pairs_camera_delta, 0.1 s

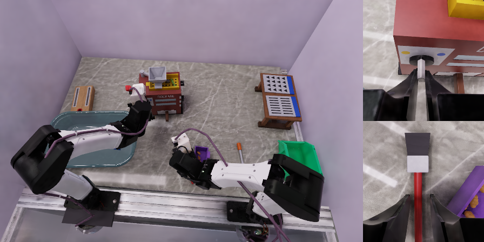R 11 174 856, -29 -17 94, 90 -40 20, 27. L -149 -60 883, -1 -62 78, 99 -12 -9, 8. Camera 849, 1 -50 -87

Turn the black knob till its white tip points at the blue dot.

R: position x=+4 y=-26 z=-55 rotation rx=+2.3 ry=+0.2 rz=+4.6 grip=+2 | L: position x=+1 y=-1 z=+0 rotation rx=-0.8 ry=-11.7 rz=+6.6 grip=-8
